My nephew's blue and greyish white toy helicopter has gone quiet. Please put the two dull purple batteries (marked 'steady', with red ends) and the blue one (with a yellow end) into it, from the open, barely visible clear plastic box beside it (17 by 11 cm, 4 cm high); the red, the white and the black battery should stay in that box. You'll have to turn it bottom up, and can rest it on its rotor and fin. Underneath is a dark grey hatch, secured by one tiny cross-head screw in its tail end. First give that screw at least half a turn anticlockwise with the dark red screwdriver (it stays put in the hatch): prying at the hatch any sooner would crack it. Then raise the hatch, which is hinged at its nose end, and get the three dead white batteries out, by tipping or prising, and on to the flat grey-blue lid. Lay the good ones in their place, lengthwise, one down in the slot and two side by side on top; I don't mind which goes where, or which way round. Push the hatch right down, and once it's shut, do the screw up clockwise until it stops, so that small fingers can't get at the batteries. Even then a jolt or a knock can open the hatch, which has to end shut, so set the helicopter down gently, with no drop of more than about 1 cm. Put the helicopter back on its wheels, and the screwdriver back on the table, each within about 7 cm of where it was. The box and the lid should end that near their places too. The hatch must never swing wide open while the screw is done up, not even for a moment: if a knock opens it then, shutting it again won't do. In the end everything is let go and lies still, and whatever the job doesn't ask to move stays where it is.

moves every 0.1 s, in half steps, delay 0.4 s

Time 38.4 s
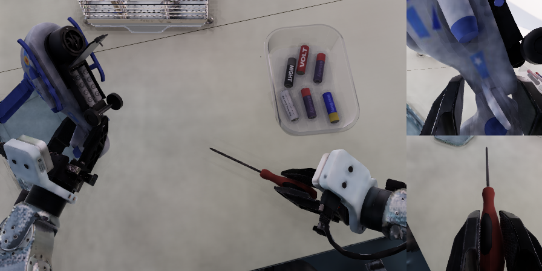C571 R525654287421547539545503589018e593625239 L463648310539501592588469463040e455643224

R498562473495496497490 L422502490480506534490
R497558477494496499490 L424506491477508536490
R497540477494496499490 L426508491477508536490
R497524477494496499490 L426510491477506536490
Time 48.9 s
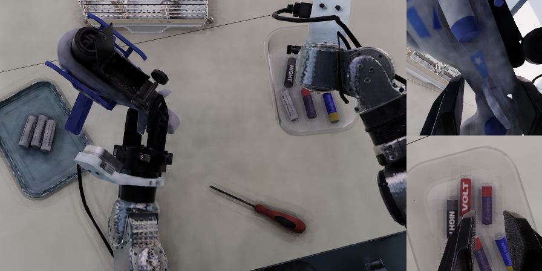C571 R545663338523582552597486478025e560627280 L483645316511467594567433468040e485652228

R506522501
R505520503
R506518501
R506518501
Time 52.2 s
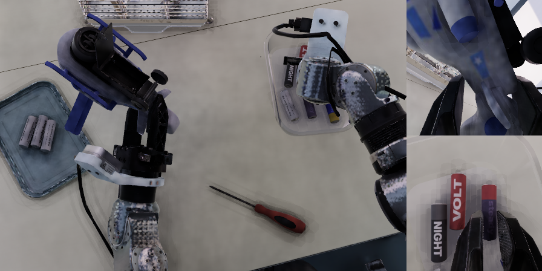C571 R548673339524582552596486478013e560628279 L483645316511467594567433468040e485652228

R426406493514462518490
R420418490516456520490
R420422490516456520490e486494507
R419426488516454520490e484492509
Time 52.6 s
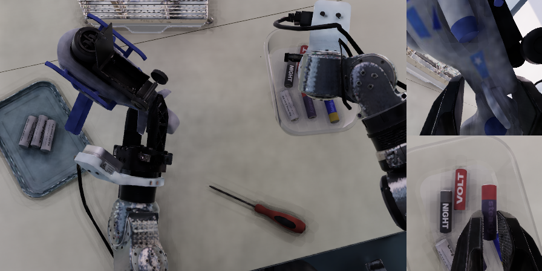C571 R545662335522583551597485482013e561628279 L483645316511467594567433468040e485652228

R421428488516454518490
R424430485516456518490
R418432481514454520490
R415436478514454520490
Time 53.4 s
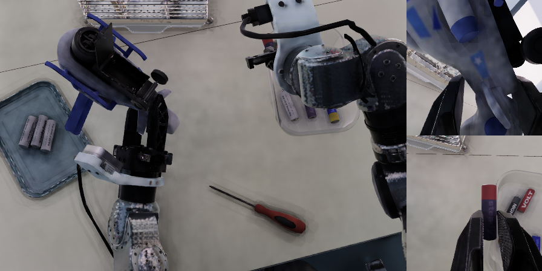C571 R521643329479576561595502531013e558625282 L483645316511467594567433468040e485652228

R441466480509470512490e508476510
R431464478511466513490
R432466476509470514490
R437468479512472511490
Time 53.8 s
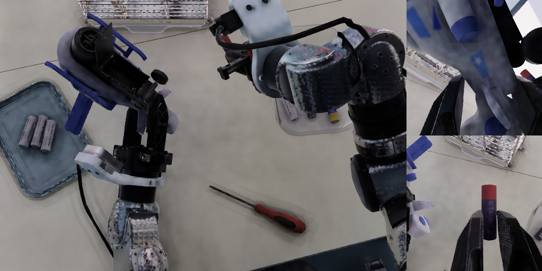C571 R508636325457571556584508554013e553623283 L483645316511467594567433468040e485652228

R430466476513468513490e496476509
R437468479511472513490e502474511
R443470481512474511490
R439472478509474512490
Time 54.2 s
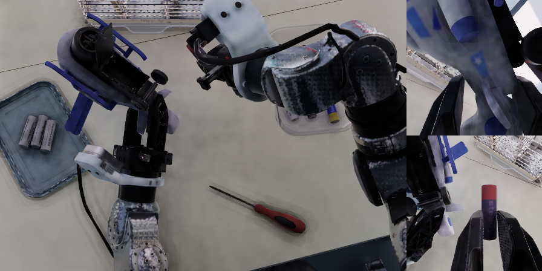C571 R500633322445567550573510567013e553621284 L483645316511467594567433468040e485652228

R441468480511474513490
R452470485509480512490
R459478493508486510490e497480505
R464484498506492508490e497484505
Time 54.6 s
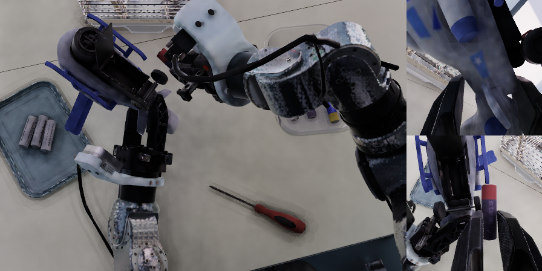C571 R491631318434562542561511578013e552618285 L483645316511467594567433468040e485652228

R470490503505494507490
R473492502505496507490
R474488504506496508490
R472486504506496508490
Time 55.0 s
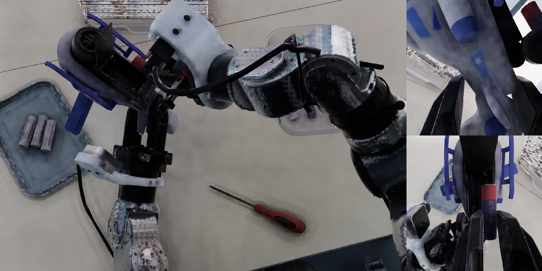C571 R484630316428559537552511585013e551617286 L483645316511467594567433468040e485652228

R474488504505496507490
R477482503505496507490
R483478502506498508490
R485476501507498506490
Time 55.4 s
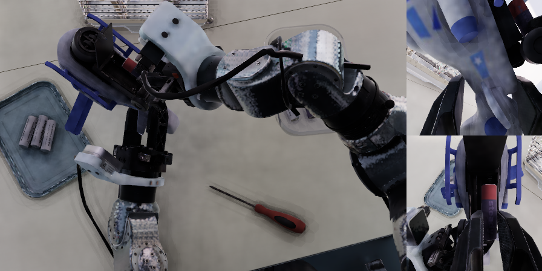C571 R481632316427559536551511585013e550616286 L483645316511467594567433468040e485652228

R486476499506498508490
R488476497505498505490
R488474499505498507490
R490478498503498505490
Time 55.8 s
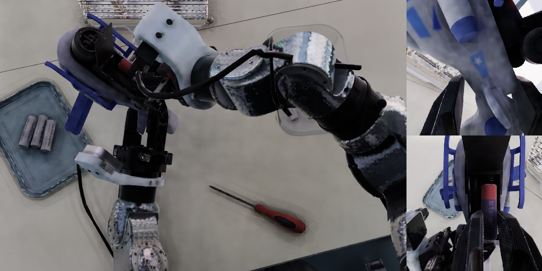C571 R480634317427559535550511586013e549616286 L483645316511467594567433468040e485652228

R494486499
R496492499
R498496500
hold
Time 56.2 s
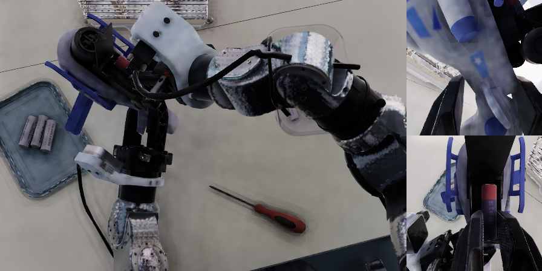C571 R479632317426557536550510586013e549615286 L483645316511467594567433468040e485652228

hold
hold
hold
hold
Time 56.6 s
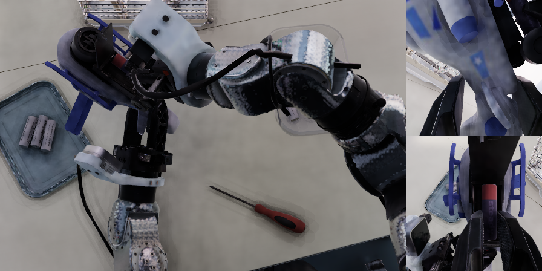C571 R478631317425556536549510586013e548615286 L483645316511467594567433468040e485652228

R496506501
R493512503498502500490
R492516506
R496518507497502495490
R496520507
R494520507
R495516505
R499512506
R502508502
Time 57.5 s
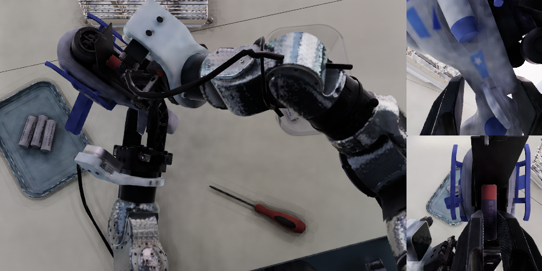C571 R477632317425556535550512586013e547615286 L483645316511467594567433468040e485652228

R502506502
R502506502
R502506502
R502504502
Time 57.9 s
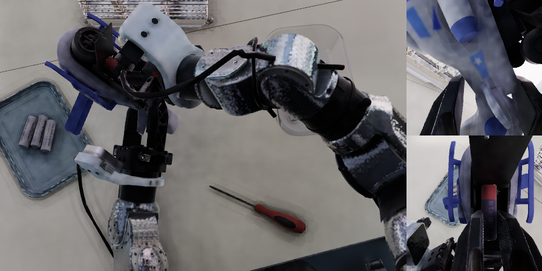C571 R476634317426557535550512586013e546615286 L483645316511467594567433468040e485652228

hold
hold
hold
hold
R500500500500500500514
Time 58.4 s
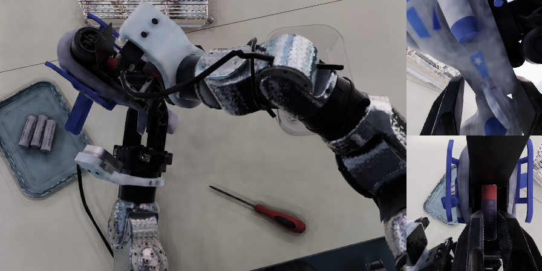C571 R476634318426557535550512586013e546615286 L483645316511467594567433468040e485652228

R500500500500500500508
R500500500500500500505
hold
hold
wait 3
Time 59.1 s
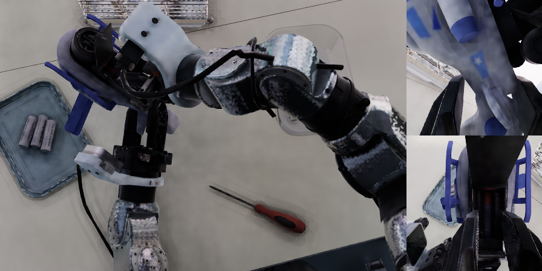C571 R476634318426557536550511586020e546615286 L483645316511467594567433469040e485652228

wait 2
R522480493
R542460485500502500500
R565468494498508500500
R571490502496510499500
R573508511496512499500
R571512512496512499500
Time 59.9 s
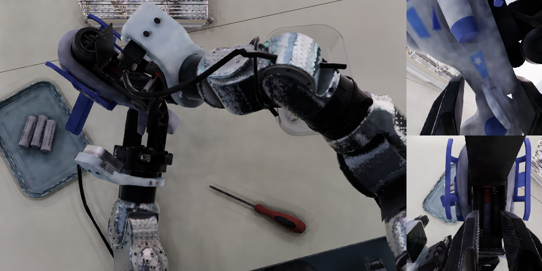C571 R478633318427558536551511586020e548615286 L483645316511467594567433468040e485652228

R573516515496514499500
R572518517497514497500
R571522514497518495500
R571524512495520495500e552504481
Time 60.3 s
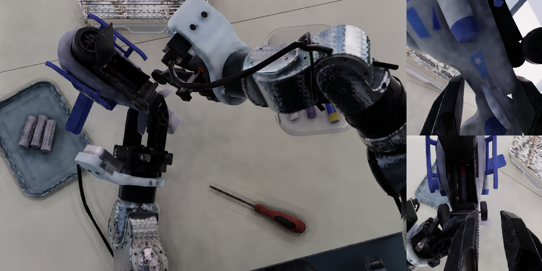C571 R491633318431561539556511582020e556617285 L483645316511466594567433468040e485652228

R569526512495522495500e548504478
R569530512495528495500
R563538504491528494500
R554524506495526495500
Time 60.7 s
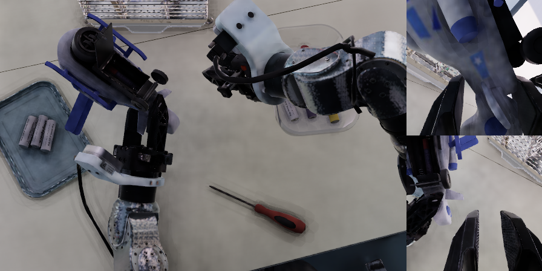C571 R504637321437564544565512576020e564619283 L483645316511467594567433468040e485652228

R555524509495528493500
R560534506492534490500
R569542505490540490500
R569542505490542490500
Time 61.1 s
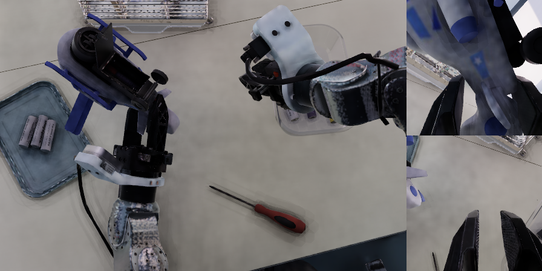C571 R516644322448570550576511564020e571621279 L483645316511467594567433468040e485652228

R546524504495528493500
R540522503495524493500e499522487
R542524504495524493500e497524487
R547528502494526492500
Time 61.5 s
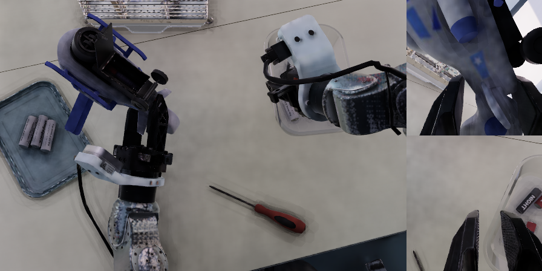C571 R526651323464576554588508548020e574624276 L483645316511467594567433468040e485652228

R537516507497520493500
R530514505497516495505
R526516502497516497505
R529518500495516497500e492518490
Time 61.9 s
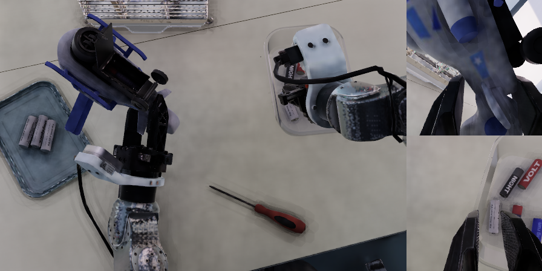C571 R533656323475579556594506534020e574627273 L483645316511467594567433468040e485652228

R526514502497514495500e490518491
R524512501497512495500
R530512503497514493500
R522514501497512495500
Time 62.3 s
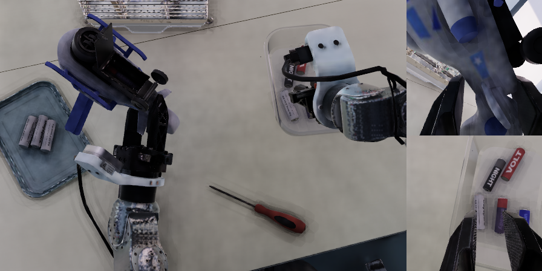C571 R537659324482581556597503526024e575629272 L483645316511467594567433468040e485652228

R520514501497512497500
R516510500498508498500
R513506499
R508504500
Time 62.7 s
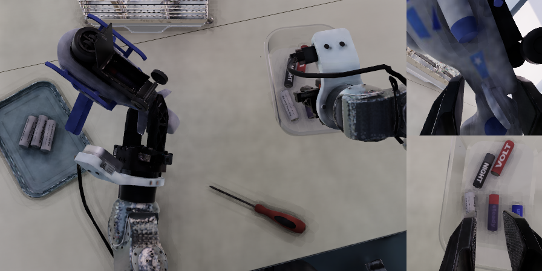C571 R540660324487582555598502520024e573631271 L483645316511467594567433468040e485652228

R506502499
R506502499
R506502499
R504500501
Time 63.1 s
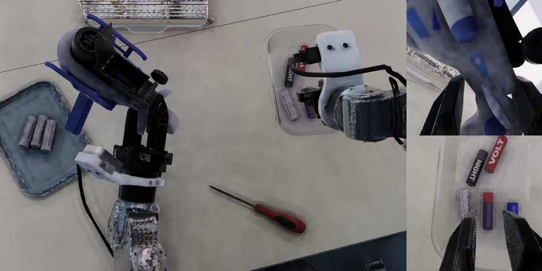C571 R541662324489583555598501517024e573631271 L483645316511467594567433468040e485652228

R504500501
hold
hold
hold
hold
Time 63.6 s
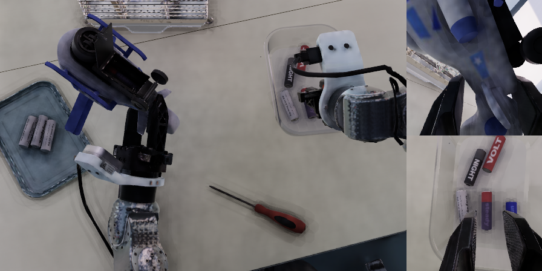C571 R542662324490583555599501516024e573631270 L483645316511467594567433468040e485652228

R498518500
R498534502
R498532502
R496530501
R498530502
R496528499
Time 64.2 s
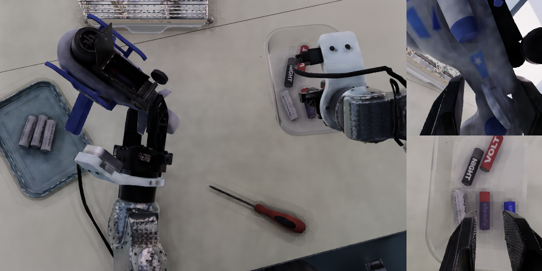C571 R542663324491583555599501516024e574632270 L483645316511467594567433468040e485652228

R498524500
R496522499
R498520502
R496520499
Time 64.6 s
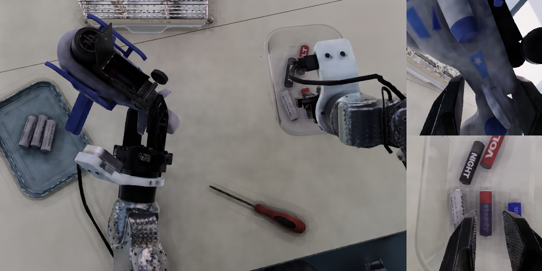C571 R542668324490582556599501516024e573633269 L483645316511467594567433468040e485652228

R498522500
R496522499
R498516500
R497510497
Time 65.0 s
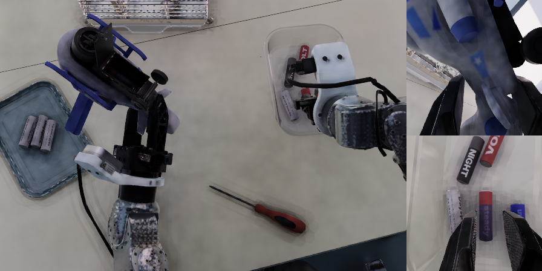C571 R542671325491582556599501516024e573634268 L483645316511467594567433468040e485652228

R497506497
R497506497
R497506497
R497504497
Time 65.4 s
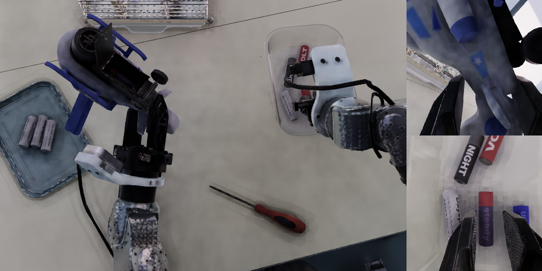C571 R542673325491582556599501516024e573634268 L483645316511467594567433468040e485652228

R498504498
R498502498
R498502498
R498502498
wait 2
R500502498500500500476
R498502498500500500476
R498502498500500500487
R498502498500500500488
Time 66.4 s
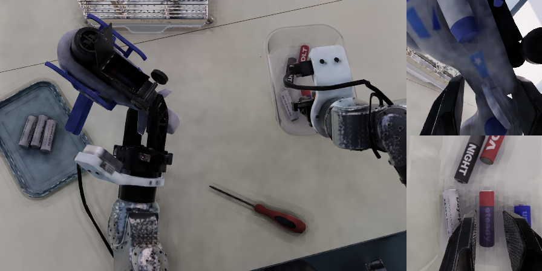C571 R542673325491583556599501516024e572634268 L483645316511467594567433468040e485652228

R498502498500498500488
hold
hold
hold
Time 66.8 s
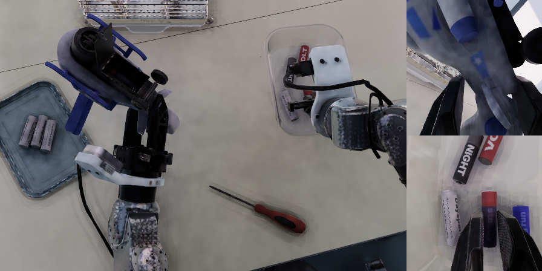C571 R542673325491582556599500515013e572634268 L483645316511467594567433468040e485652228

hold
R502472492
R503442488
R494410488503496503490
R484390498508492508490
R459396501511478513490
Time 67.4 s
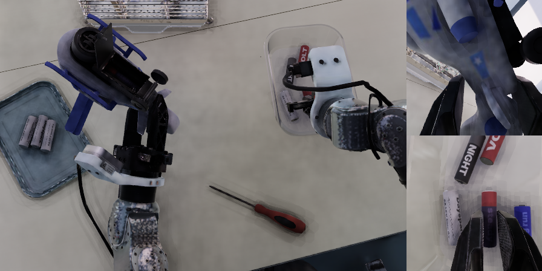C571 R542673325491583556599500516013e573634268 L483645316511467594567433468040e485652228

R442408503515468516490
R435422506516464518490
R435430508516462518490
R433432507516462518490
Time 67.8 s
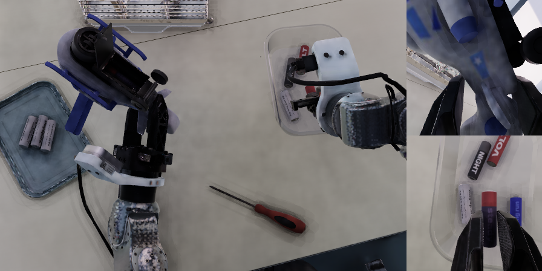C571 R540661322487583555598501521013e573632270 L483645316511467594567433468040e485652228

R432432509517462516490e494464527
R429434506517464516490e494460527
R425436505517464516490
R418440500515468516490
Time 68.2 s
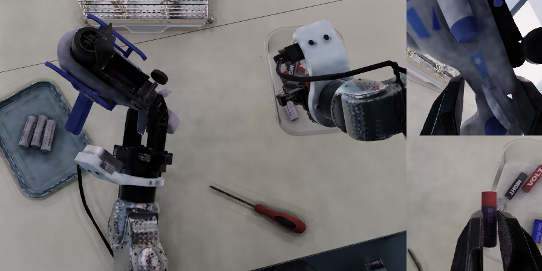C571 R528650321466577555589508544013e572628275 L483645316511467594567433468040e485652228

R424444501513472513490
R430450500511476513490
R432454501510482510490e472470522
R428456500510484509490e470468522
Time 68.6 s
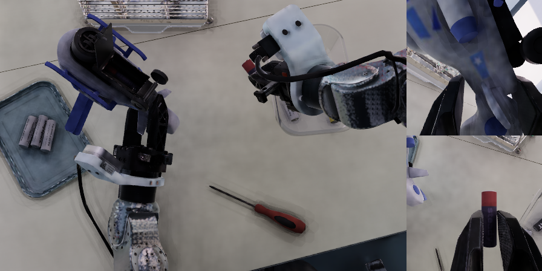C571 R515640321446568550575512565013e569622279 L483645316511467594567433468040e485652228

R423456497510486510490
R447468498506492510490
R450468503506494508490
R450464503506494508490
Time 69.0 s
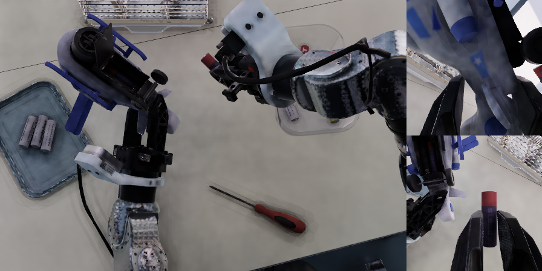C571 R502633319435563543563512577013e563619283 L483645316511467594567433468040e485652228

R442460501508492508490
R454466504508496508490
R466470506507498506490
R473480512505500505490
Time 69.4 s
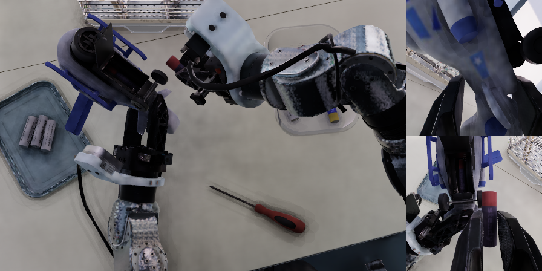C571 R492630317429560538555513582013e558616285 L483645316511467594567433468040e485652228

R476486515505502505490
R479490518505502505490
R480488516507502506490
R484486517507502506490
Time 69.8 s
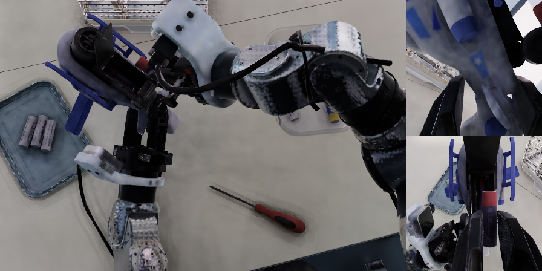C571 R484628315426558535551513585013e553614286 L483645316511467594567433468040e485652228

R482486514507502506490
R482486516505504505490
R484482515505504505490
R491478514505504505490
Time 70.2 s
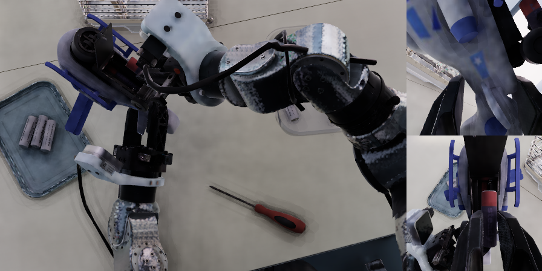C571 R481630316426558535550513586013e551614287 L483645316511467594567433468040e485652228

R495476513507502506490
R495476511507502506490
R495476511507502506490
R498482508505502503490
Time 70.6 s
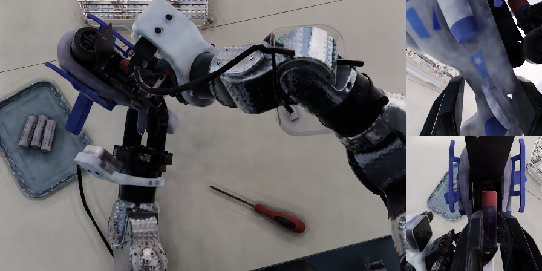C571 R479631317426558535550513585013e549615286 L483645316511467594567433468040e485652228

R499486506
R501492504
R500494502
R500498502
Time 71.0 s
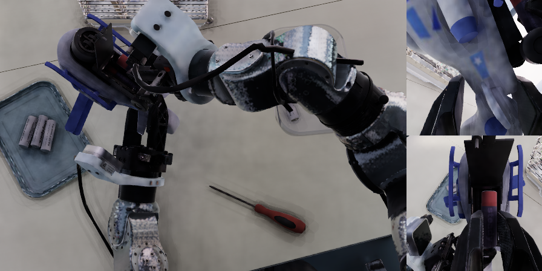C571 R479630317425556536550512586013e549614287 L483645316511467594567433468040e485652228

hold
hold
hold
hold
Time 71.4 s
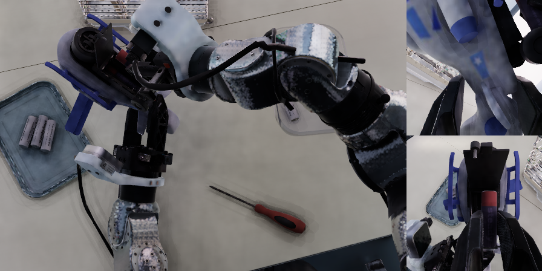C571 R479628318425555537550512586013e549614287 L483645316511467594567433468040e485652228

R494508501
R490516500
R490518500
R492520500
R493522503
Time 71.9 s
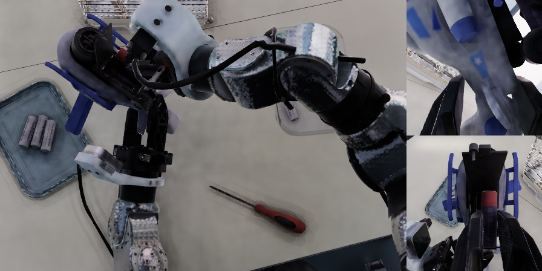C571 R479628318425555537551511585013e549614287 L483645316511467594567433468040e485652228

R494520501
R494518501
R492518500
R494516501
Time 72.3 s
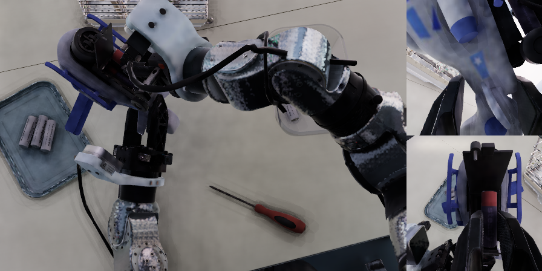C571 R477630319425554537551511586013e548614287 L483645316511467594567433468040e485652228

R498512500
R500508498
R500508498
R500508498
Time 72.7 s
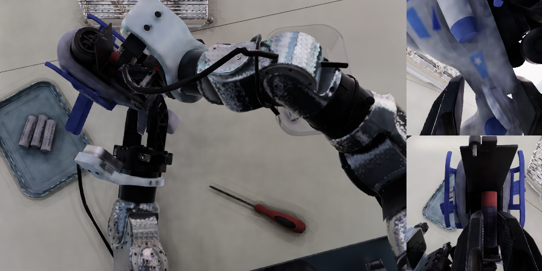C571 R476632319425554537551511585013e547615286 L483645316511467594567433468040e485652228

R500508498
R500506498
hold
hold
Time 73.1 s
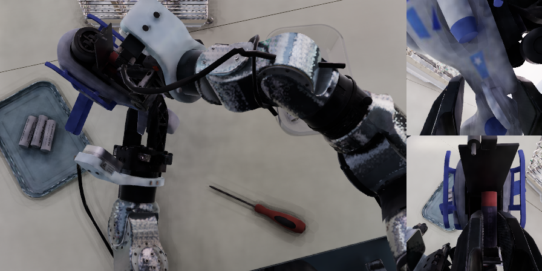C571 R475632319425554537551511585013e547615286 L483645316511467594567433468040e485652228

hold
R500500500500500500514
R500500500500500500507
R500500500500500500505
R503500503
hold
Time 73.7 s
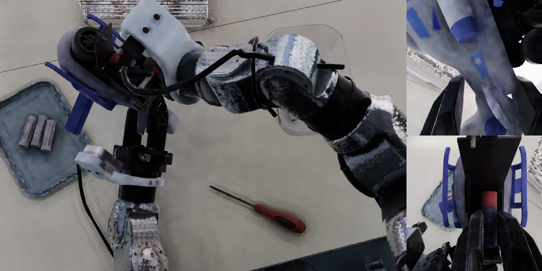C571 R476633319425555537551511585014e547615286 L483645316511467594567433468040e485652228

hold
hold
hold
hold
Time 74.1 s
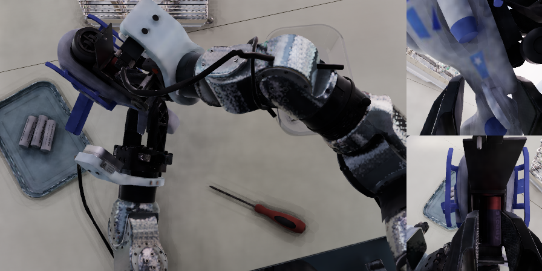C571 R475633319425555536550512586020e547615286 L483645316511467594567433468040e485652228

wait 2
R524480493
R548460486498502500500
R565470486496504499500
R564492488494504499500
R570512498495508497500
R542504497
R540506497498504500500
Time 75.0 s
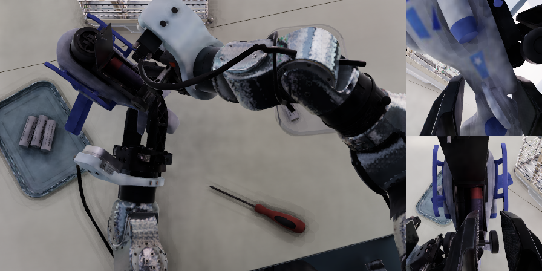C571 R482630320428556540554509584020e551615286 L483645316511466593567433468040e485652228

R549512501496506499500
R570520508497510497500
R543510502498506500500
R541514499497508497500
